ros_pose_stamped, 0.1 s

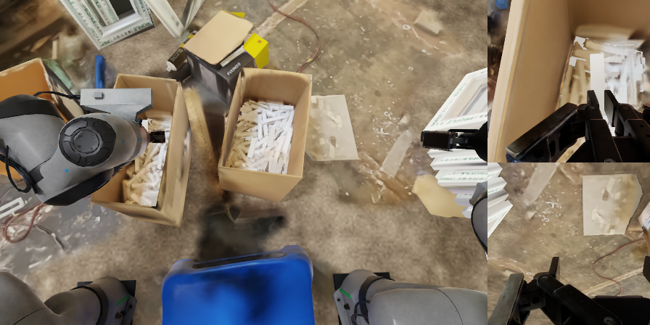R 345 -439 394, 47 -1 -88, 0 100 -1, 88. L 421 228 244, 42 11 -90, 7 -99 -9, 14. Camera 127 -17 907, 31 -2 -95, -3 -100 1
right_pose: {position: {x: 0.3452, y: -0.4389, z: 0.3941}, orientation: {x: -0.003, y: 0.971, z: -0.005, w: 0.240}}
right_gripper: {position: 0.0877}
left_pose: {position: {x: 0.4215, y: 0.2279, z: 0.2444}, orientation: {x: -0.974, y: -0.026, z: -0.217, w: 0.051}}
left_gripper: {position: 0.0140}

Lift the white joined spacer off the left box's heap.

left_pose: {position: {x: 0.4248, y: 0.2243, z: 0.3009}, orientation: {x: -0.976, y: -0.021, z: -0.214, w: 0.040}}
left_gripper: {position: 0.0000}
